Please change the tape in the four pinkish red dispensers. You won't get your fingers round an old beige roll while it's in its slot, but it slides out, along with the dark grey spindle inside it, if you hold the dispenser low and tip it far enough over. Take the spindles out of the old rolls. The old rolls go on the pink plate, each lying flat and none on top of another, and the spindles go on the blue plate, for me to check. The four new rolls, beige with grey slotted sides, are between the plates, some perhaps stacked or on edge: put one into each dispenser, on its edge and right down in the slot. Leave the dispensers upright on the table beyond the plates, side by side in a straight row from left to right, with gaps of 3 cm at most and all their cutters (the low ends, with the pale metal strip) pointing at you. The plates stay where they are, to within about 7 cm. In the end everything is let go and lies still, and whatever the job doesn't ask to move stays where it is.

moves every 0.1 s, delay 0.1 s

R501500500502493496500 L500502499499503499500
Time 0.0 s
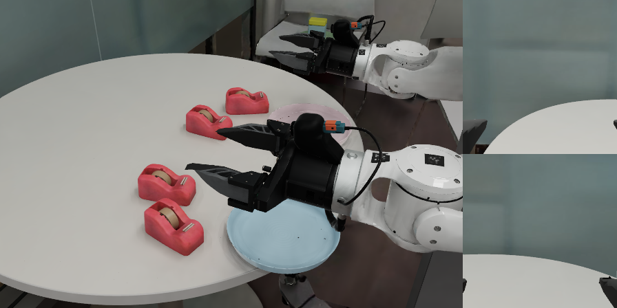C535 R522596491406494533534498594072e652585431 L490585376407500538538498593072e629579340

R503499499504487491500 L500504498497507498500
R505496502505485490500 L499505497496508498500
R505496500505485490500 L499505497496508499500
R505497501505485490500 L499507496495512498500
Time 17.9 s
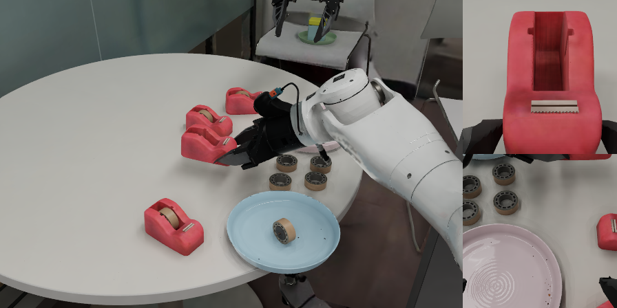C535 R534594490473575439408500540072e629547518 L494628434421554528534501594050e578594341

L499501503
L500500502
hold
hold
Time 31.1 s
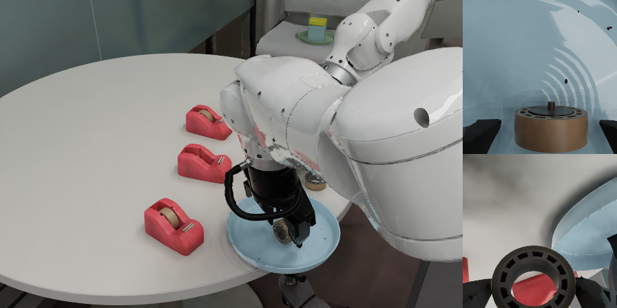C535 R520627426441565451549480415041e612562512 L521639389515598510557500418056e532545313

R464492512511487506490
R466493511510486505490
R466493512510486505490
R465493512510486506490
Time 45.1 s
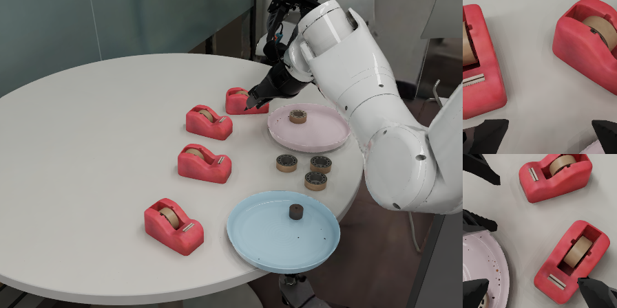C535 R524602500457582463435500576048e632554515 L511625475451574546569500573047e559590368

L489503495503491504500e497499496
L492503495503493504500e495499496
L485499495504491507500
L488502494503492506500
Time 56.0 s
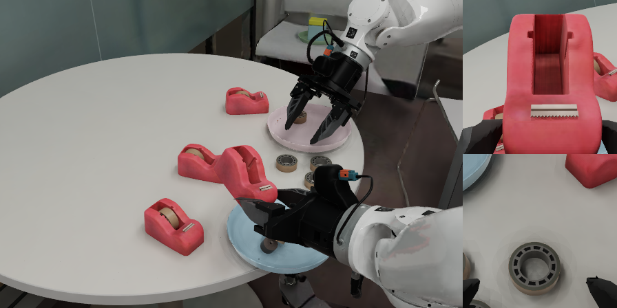C535 R531628446446572457437500578058e644574496 L506613387432527568573522564050e562537290

R496510499 L485503529501489490490
R496509498 L485502528502488490490e508539509
R496509497 L484503527502488491490e509545513
R495511497 L484504526502487491490
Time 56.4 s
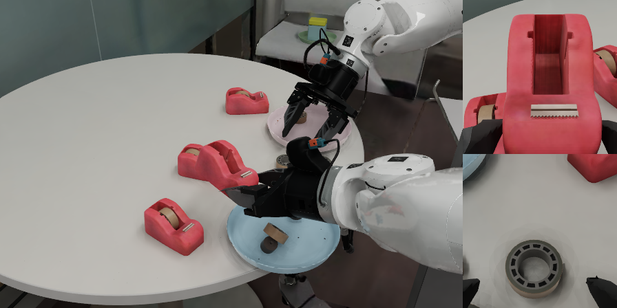C535 R530631445446572457437500578058e642576496 L500616397427537557565514575050e563549293

R494512496 L484504527501487492490
R494513496 L483504527502487493490
R495513496 L483506526502487492490
R497508498 L490503515501493496490
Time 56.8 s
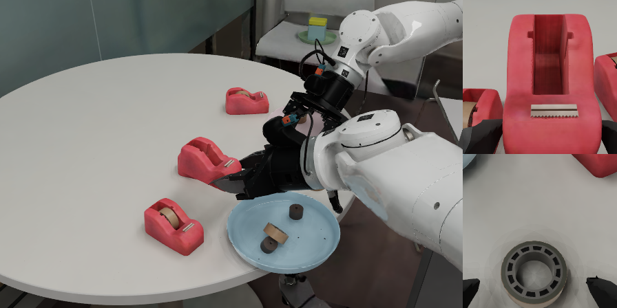C535 R528637444446572457437500578058e640578494 L493620408422548540548505587050e564569304

R497506498 L491504513501494498490
R496506498 L491511511500492496490
R496506498 L493511515502493496490
R497504499 L495506508501496498490
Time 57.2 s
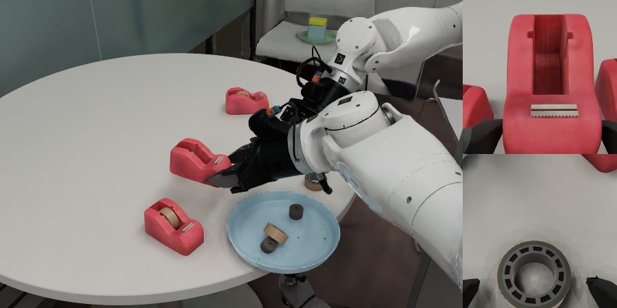C535 R527639443446572457437500578058e639580493 L490623412421551534541503591050e564577313

R498503499 L497506506500498498490
R498503499 L497507506500497498490
R498503499 L497507506501497498490
R498503499 L498506506501497498490
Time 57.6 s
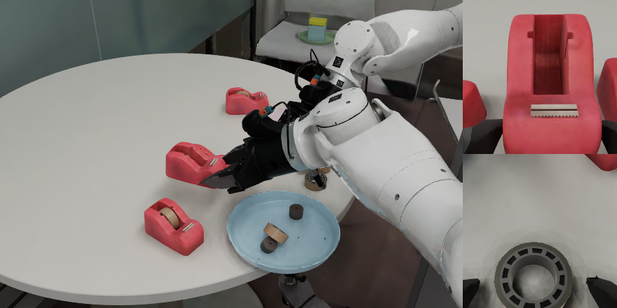C535 R526640442446572457437500578058e638581492 L489626415421553530537502593050e564581318

R498503499 L497505505501497499490
R498503499 L498505506501498499490
R498503499 L497505505500498499490
R499502499 L498503504
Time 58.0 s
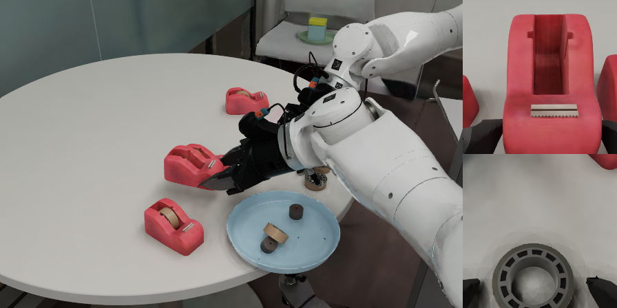C535 R525641442446572457437500578058e637581492 L487628417421554527533501594050e564584322

L500501503e504504505
Le505504503
hold
hold
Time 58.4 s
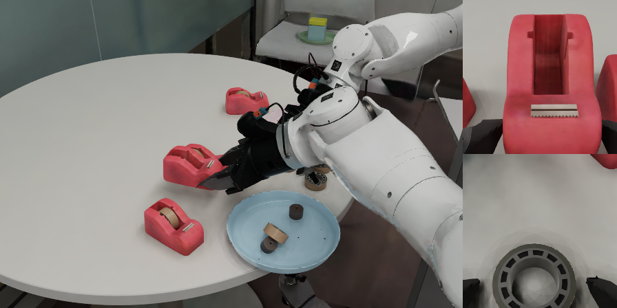C535 R525641442446572457437500578058e637581492 L487628417420554527533501594050e565585323

hold
hold
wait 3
L496509500500499500490
L494516501
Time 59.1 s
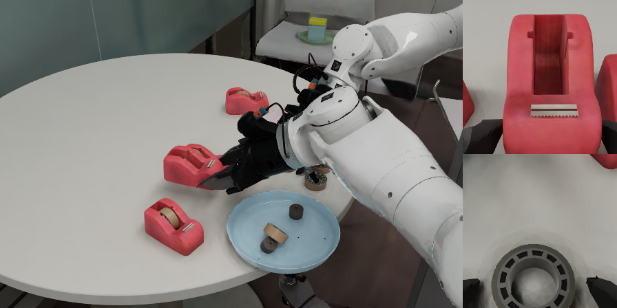C535 R525641442446572457437500578058e637581492 L487630417420554527533500595050e565585324

L494517500
L496510501
L498508500
L499508501
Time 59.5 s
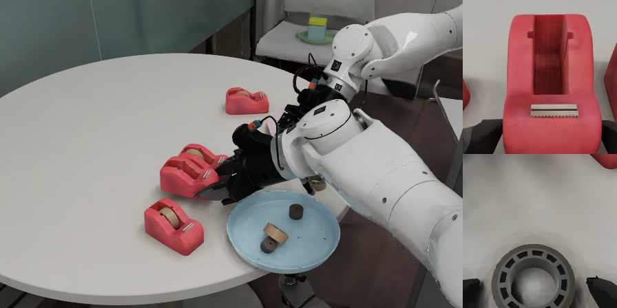C535 R525641442446572457437500578058e637581492 L485635417420554526532501595050e565586325

L499508500
L500507501
L500507501
L500507501
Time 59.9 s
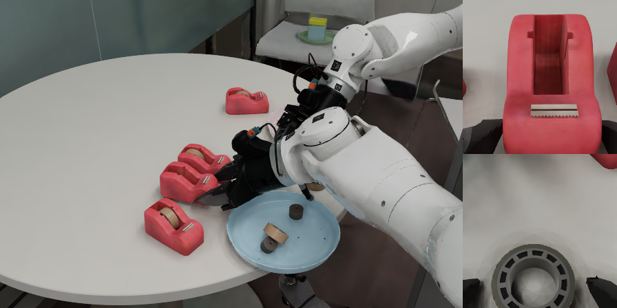C535 R525641442446572457437500578058e637581492 L485638418420554527532501595050e565586326

L500506500
L500502500
hold
hold
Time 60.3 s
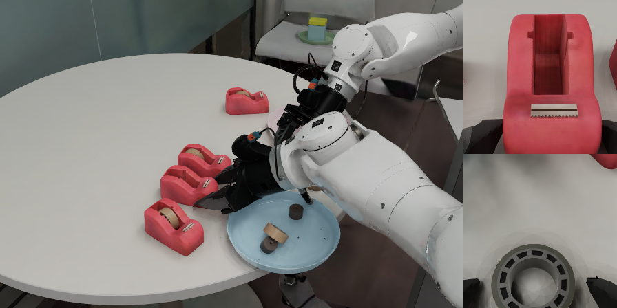C535 R525641442446572457437500578058e637581492 L485640417420554526532501595050e565587326

hold
R500500500499500500460 L500500500500500499514
R500500500499500500460 L500500500500500499506
R500500500500500500460
R500500500500499500460
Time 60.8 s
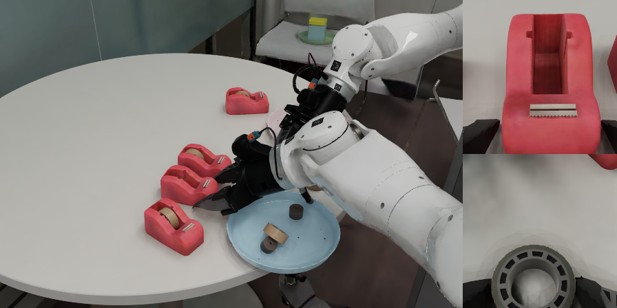C535 R525641442446572457437500578041e637581492 L485640418421555527532501595056e565587326

R500500500500500500460
R500500500500500500460
hold
R501487500 L508488497
R500473500 L517476494
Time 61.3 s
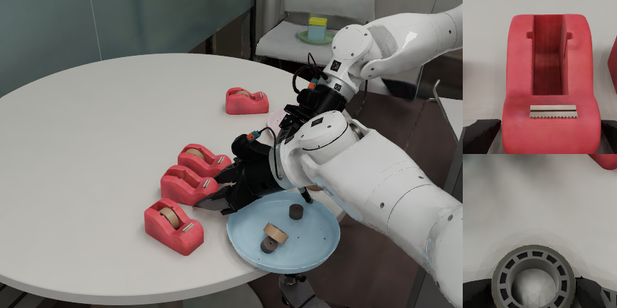C535 R525641442446572457437500578041e637581492 L486639417421555526532501595056e565586325

R499464500 L520469494500503499500
R499462500 L519467494499507498500
R499476500487517490490 L513476493498513497500
R498491500475534480490 L510489493498517495500
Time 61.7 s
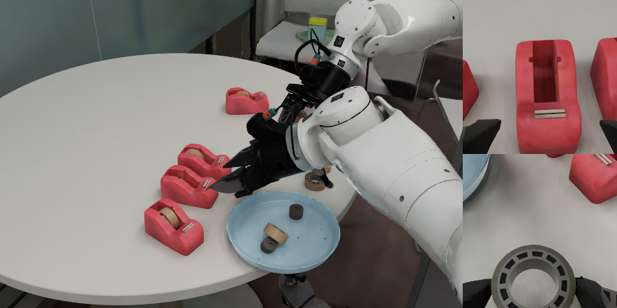C535 R525627442446572457446510583041e638581491 L494626415426558534542501591056e565580316

R500499499470539477490 L507496491496517495500e493474472
R499499501471540477490 L506495492496517495500e492474477
R502502503467545471490e502511474 L507497492496517495500
R505503500460552465490e500521447 L505497492496518496500
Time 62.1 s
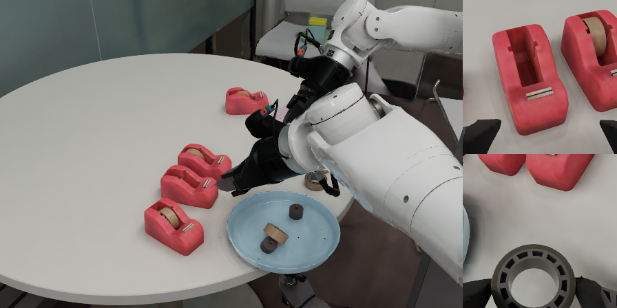C535 R523626442443570457490546588041e639588479 L497625411442566548565501576056e561568305

R509505498455557461490e499522439 L505497492496518496500
R513507496451559457490e496519438 L504497490495517496500
R511507490459544463490e489516454 L504498491494517497500
R507506483469527472490e482512470 L504499491494517498500
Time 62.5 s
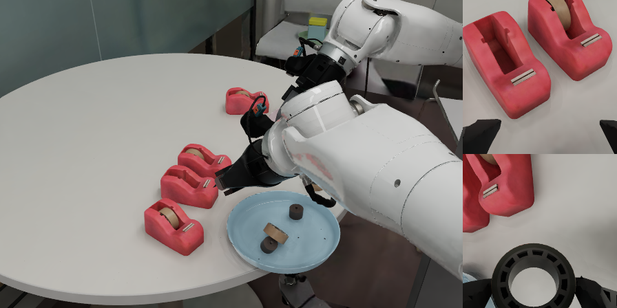C535 R521626444441570460544569557041e638592468 L500624409459572556581500558056e557559300

R494501485483512485490e479508487 L506500491494517497500
R484497493493506495490 L505500490493517497500
R477496491493506495490 L504499490493518498500
R472496486490507492490 L504499490494518499500
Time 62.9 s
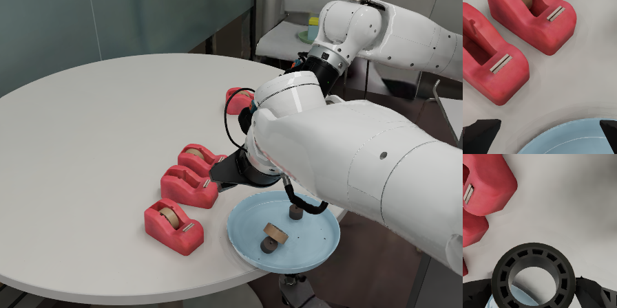C535 R518626439447572454568568527041e630596461 L504624406478578558594501534056e552552299

R468494486490508492490e463503503 L504499490493517499500
R468494486490509492490e465500507 L505499491493517499500
R469496487490508492490 L505499492493517499500
R470496486490507491490 L506499492493517499500
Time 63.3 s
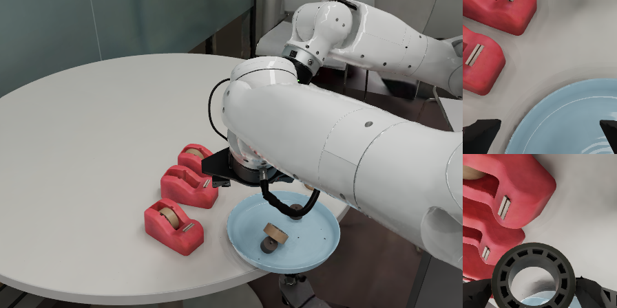C535 R504624433450570449579560505041e613597460 L507623402497585553600501505056e547548300

R469495487490508491490 L506499492494518500500
R468494486490508491490e465494504 L505499493494518501500
R476496489492506492490e473493510 L506499493493517501500
R482498494496504495490 L507499493494517502500
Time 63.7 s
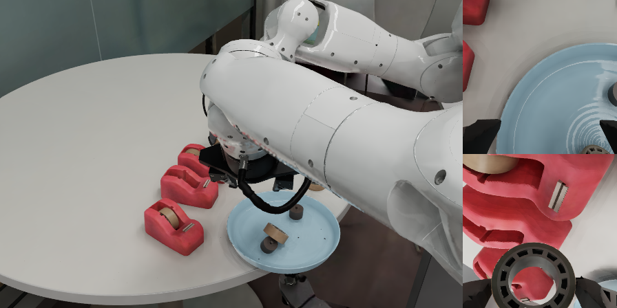C535 R494622428453569445586550489041e601596458 L509622399508589545598501481056e543547303

R484499494496504495490 L506499492494518502500
R484498492495504495490 L507499492493518502500
R484498493495504495490e484494508 L506499493494518503500
R485499494495504495490e484493510 L507499493495518503500
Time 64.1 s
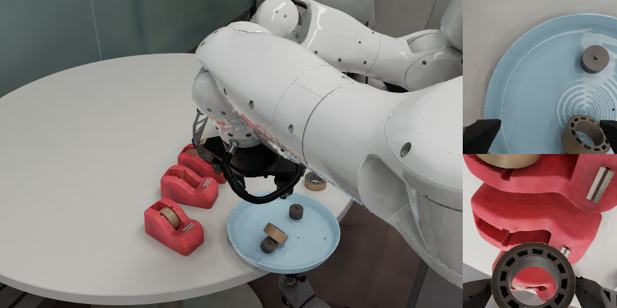C535 R487621425455568443588543481041e594593458 L512621395515593533590502456056e539545306

R485501496497504495490 L507499493494518503500
R484501493496504495490 L508499493494518503500
R485500492495503496490 L508498494496517504500
R487501495496503496490e488493504 L506499494496514503500
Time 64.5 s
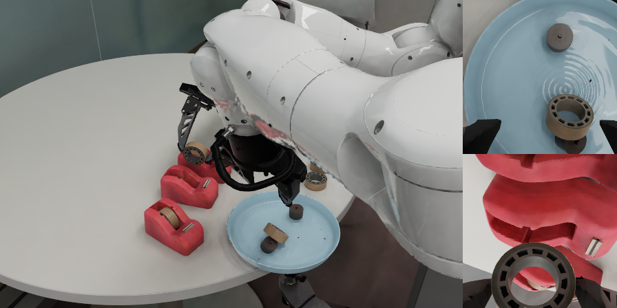C535 R480622422457568440590534473041e587591460 L515621391517597520573502432056e536544308

R490501497497503497490e490494507 L505499495497511502500
R495501500 L503500498499506501500
R496502499499501498490 L503500498498506501500
R494501499499502498490 L503500496497507502500
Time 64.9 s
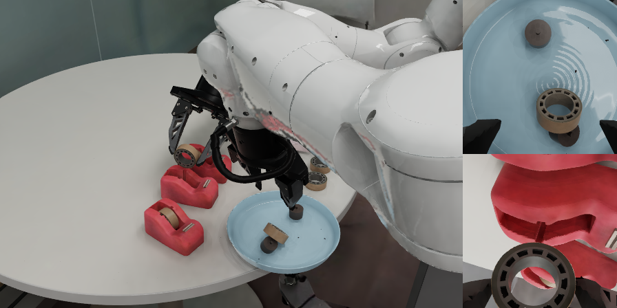C535 R477622421457567440590530469041e584589460 L516620390516598515564501423056e535543309

R492500497498502498490 L504500498498508502500e495491502
R492500497498502498490e492495505 L504500497498509502500e495489502
R493500497498502498490e493495506 L503500496498507502500
R497501500 L502500497499503501500
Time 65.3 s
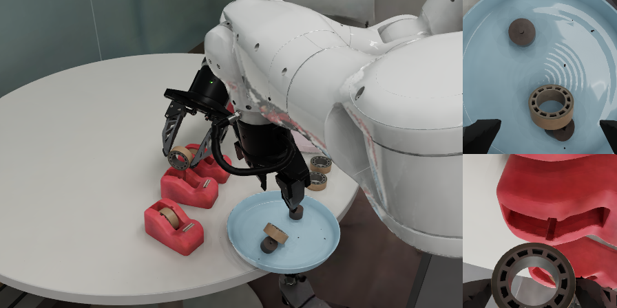C535 R475622419457567439590526465041e581588461 L517620389515598510555501417056e533541310

L501501498
hold
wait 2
R498503502 L499514498499495500500
R497506504501499500490 L498526497499490500500
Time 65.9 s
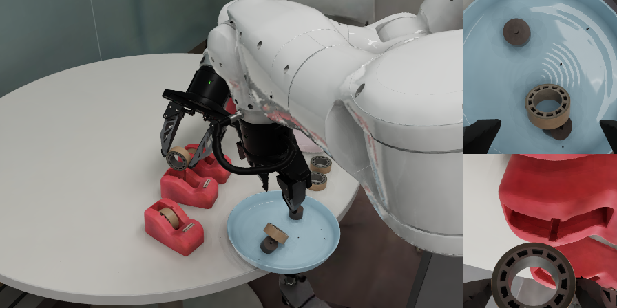C535 R474623420457567439590526465041e580587461 L517622388513599510557501418056e533541310

R498505503 L500521497500493499500
R499506501 L501517499500496499500
R500509500 L500518500500496500500
R500510500 L502518500500497500500
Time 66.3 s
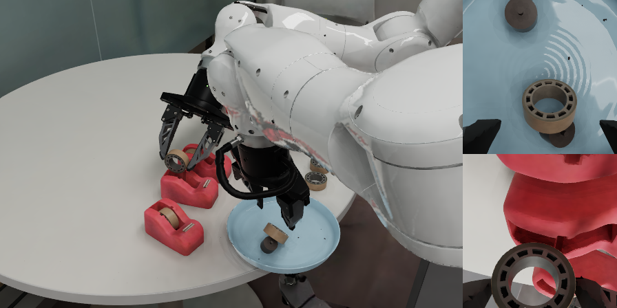C535 R473625421458567439590526466041e580586462 L517630388513599511564500423056e534544310

R501508499 L502512500
R501507499 L502510501
R501506498e500499504 L501510501
R501506498e500499504 L502510501
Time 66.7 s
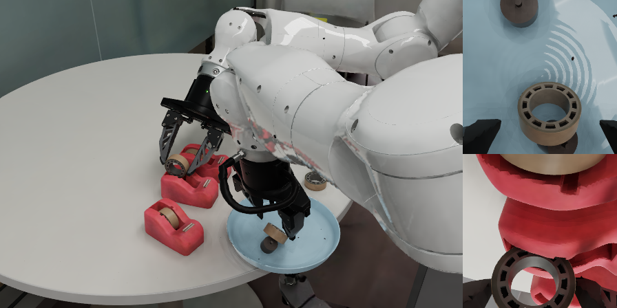C535 R473628420458567439590526466041e580587462 L517634388513599512565501424056e534545311

R501506501 L501509501
R500504500 L502508502e497500503
R500504500 L502508502
R500504500 L501506501
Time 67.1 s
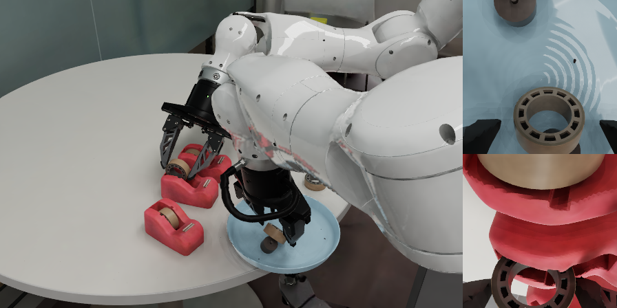C535 R473630420458567439590526466041e580587462 L518638388513599511565500424056e534546311

R500503500 L500504501
L500502501
hold
hold
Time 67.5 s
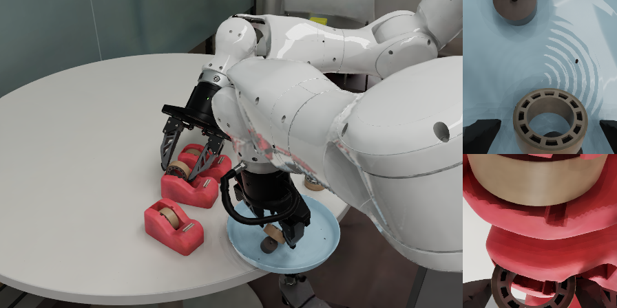C535 R473631421458567439590526466041e580587462 L517638388513599511565500424056e534546312

hold
R500499499500500500514 L501501501500500499460
R500499499500500500507 L501501501500499499460
R500500499500500500505 L501500500500499500460
L500500500500500500461
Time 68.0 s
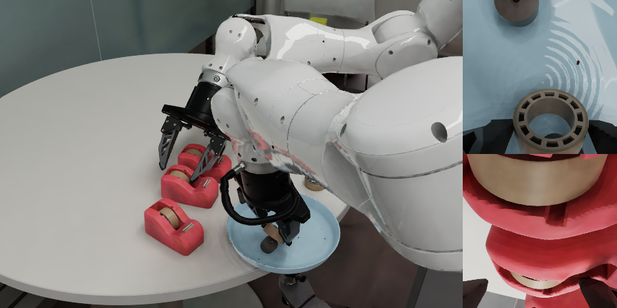C535 R473631421458567439590526466048e580587462 L517639388513598512566500425039e534546312

L500500500500500500462
L500500499500500500462
R500486503 L500488499
R500472506 L500476499
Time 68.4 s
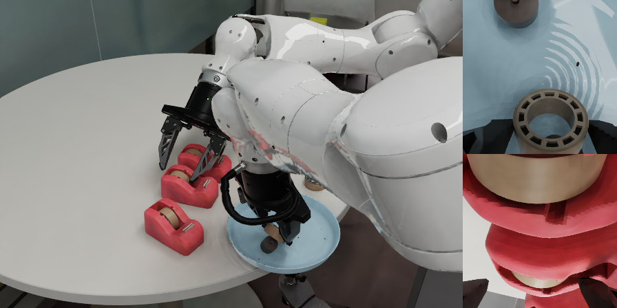C535 R474629420459568439591525466048e580586463 L518637388514598511565499424039e534546312

R503466513503496500500 L499473510502496501490
R509469517506493499500 L501478519504493502490
R511483522510490498500 L503488521505493502490
R513497523512487497500 L503495520504493502490
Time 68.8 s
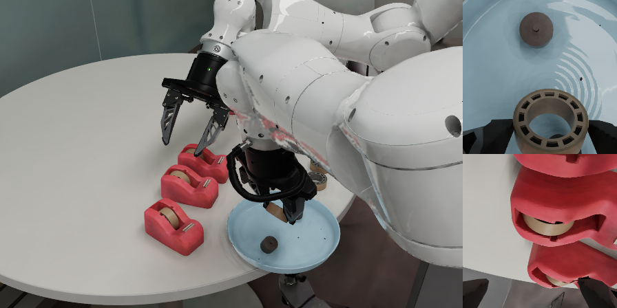C535 R477618426466573441594526477048e577583469 L518629393510598516572504431039e534544311

R514503526513486497500e489480529 L504499518504494501490
R514504526513486497500e490479530 L505500519504494501490
R514505528514486497500 L505500526505490501490
R514504526513486497500 L508500535508488501490
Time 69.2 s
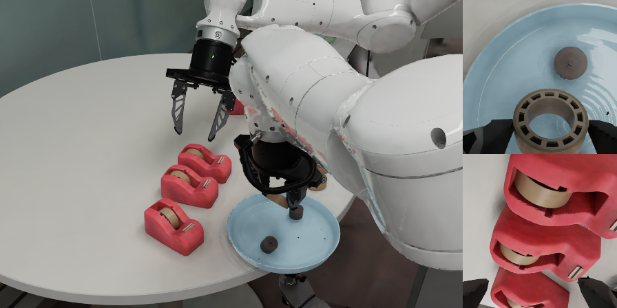C535 R483619436481584450597524503048e573576479 L519629402506597523580509441039e534547313

R514503527513486499500 L508500536509487501490
R514503526514486500500e498480526 L509500535508487501490
R515503526514486501500 L509500536509487500490
R513502527514486502500 L509499537509488500490
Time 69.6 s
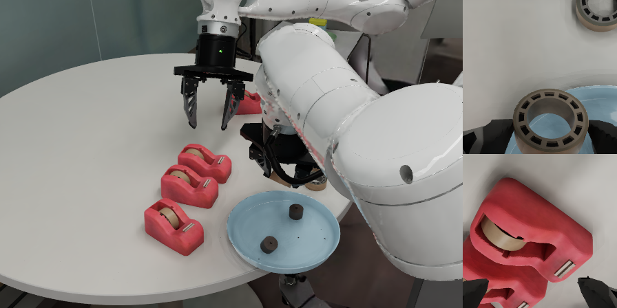C535 R489620446490593464594521527048e572569486 L522629417498593535590517460039e535556317

R515503525513486502500 L508500535509487500490
R514502526513486502500 L509499536510487499490e516534514
R515502525513486503500e508484522 L508500528508490498490
R514502526513486505500 L505499522506493499490
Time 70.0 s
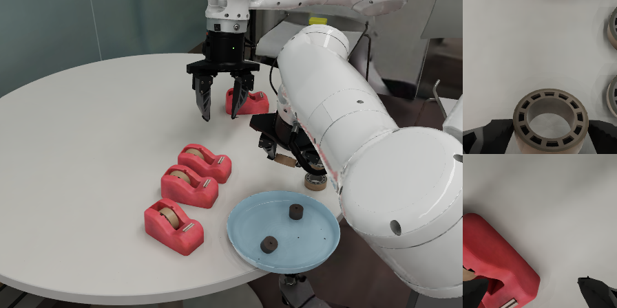C535 R495621456492598480585517549048e575564495 L525630430492588546595520478039e539567321

R514502525512485506500 L503500518505493499490
R515502523511485506500 L504500518505494499490
R515503523511486506500e518483524 L505501525507491498490
R515503523511486506500e519479525 L506500532510488498490
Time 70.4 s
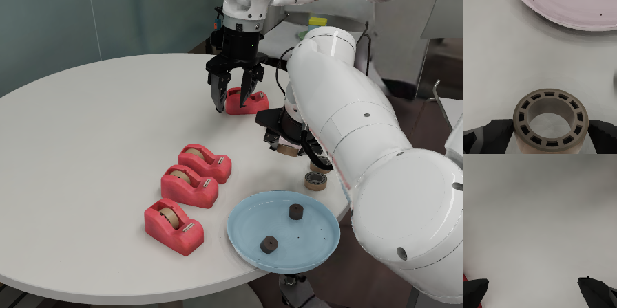C535 R500622466486599494571515569048e582560503 L526629439487584552597521491039e545575326

R515502526511486507500 L508501534510488498490
R515502523510486508500 L508501534510488497490
R516503523509486509500 L508501535511488496490
R516503522508485509500 L507502534511489496490
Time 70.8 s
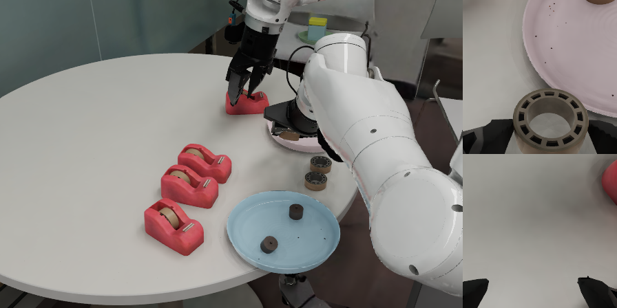C535 R505623477473596505553511584048e592554512 L529629453479576562598517512039e554585334

R517504522508486509500e535486517 L507502534511489496490
R517504521508486509500e537485515 L506502534511489496490
R517503523507486510500 L506502526509492496490e517510517
R517503523506486510500 L504502518507494497490e509505511
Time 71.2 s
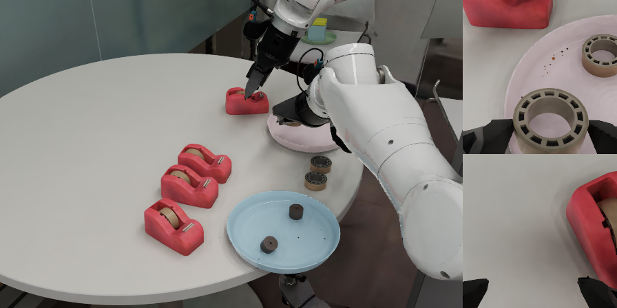C535 R510623486456589508533508594048e607548518 L531630467474567570596509528039e564592343

R518504523505486510500 L503501517506495498490
R517504522504486510500 L505501518506495497490
R517505521504488509500 L504508517506495497490
R515505518503491508500 L503513516505495498490
